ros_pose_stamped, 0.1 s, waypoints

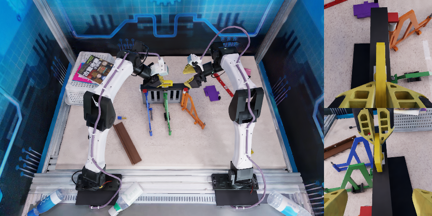R 436 -96 218, -7 89 -46, 99 2 -11, 67. L 429 21 197, 2 -69 -72, -100 -1 -2, 8. Camera -151 12 970, 49 1 -87, 0 -100 -1
right_pose: {position: {x: 0.4356, y: -0.0961, z: 0.2178}, orientation: {x: -0.619, y: -0.589, z: -0.328, w: 0.403}}
right_gripper: {position: 0.0673}
left_pose: {position: {x: 0.4286, y: 0.0211, z: 0.1969}, orientation: {x: 0.658, y: -0.654, z: 0.271, w: 0.258}}
left_gripper: {position: 0.0085}

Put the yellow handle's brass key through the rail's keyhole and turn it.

right_pose: {position: {x: 0.4358, y: -0.0959, z: 0.2179}, orientation: {x: -0.618, y: -0.585, z: -0.331, w: 0.407}}
right_gripper: {position: 0.0677}
left_pose: {position: {x: 0.4296, y: 0.0232, z: 0.1874}, orientation: {x: 0.661, y: -0.650, z: 0.259, w: 0.270}}
left_gripper: {position: 0.0000}
